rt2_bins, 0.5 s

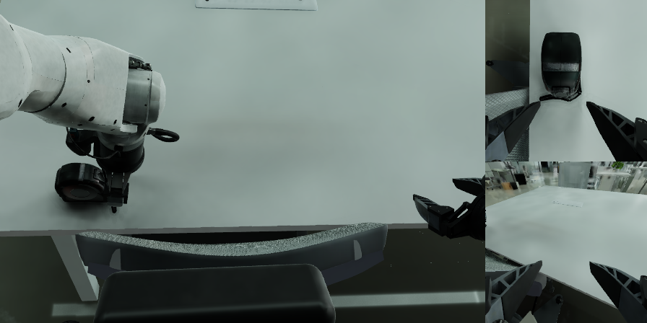R 352 -396 143, 73 33 -60, 39 -92 -2, 80. L 438 141 42, 0 17 -99, 100 -2 0, 79. Camera -7 12 856, 51 -10 -85, -6 -99 8

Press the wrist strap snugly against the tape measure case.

0 128 128 128 128 128 128 0 128 123 122 128 128 128 0
